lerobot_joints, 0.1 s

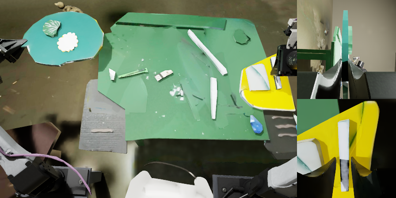R joints -19 114 75 -28 -10 -20, 406 -431 17, 43 4 -90, 6 -100 -2, 25. L joints 42 150 87 55 77 -83, 479 506 41, 81 -58 -3, 4 0 100, 9. Camera 57 -5 714, 31 4 -95, 5 -100 -3
{"right_j1.pos": -19.1, "right_j2.pos": 113.7, "right_j3.pos": 75.4, "right_j4.pos": -28.1, "right_j5.pos": -10.4, "right_j6.pos": -20.4, "right_grip.pos": 29, "left_j1.pos": 41.8, "left_j2.pos": 149.6, "left_j3.pos": 86.6, "left_j4.pos": 55.3, "left_j5.pos": 77.4, "left_j6.pos": -83.4, "left_grip.pos": 10}

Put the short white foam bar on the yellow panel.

{"right_j1.pos": -19.4, "right_j2.pos": 114.2, "right_j3.pos": 75.8, "right_j4.pos": -28.9, "right_j5.pos": -9.2, "right_j6.pos": -20.2, "right_grip.pos": 30, "left_j1.pos": 41.8, "left_j2.pos": 149.6, "left_j3.pos": 86.6, "left_j4.pos": 55.3, "left_j5.pos": 77.4, "left_j6.pos": -83.4, "left_grip.pos": 0}
